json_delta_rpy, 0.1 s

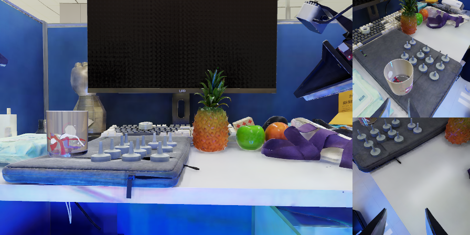R 359 -213 140, 52 62 -58, 76 -65 -2, 43. L 405 279 198, 55 -72 -42, -79 -61 2, 21. Camera -25 -14 116, 100 -1 -3, -1 -100 0

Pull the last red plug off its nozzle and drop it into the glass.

{"right": {"position": {"x": 0.1, "y": 1.1, "z": 0.1}, "rotation": {"roll": 0.1, "pitch": 0.0, "yaw": 0.2}, "grip": 0.50}, "left": {"position": {"x": 0.4, "y": -0.5, "z": -0.4}, "grip": 0.25}}
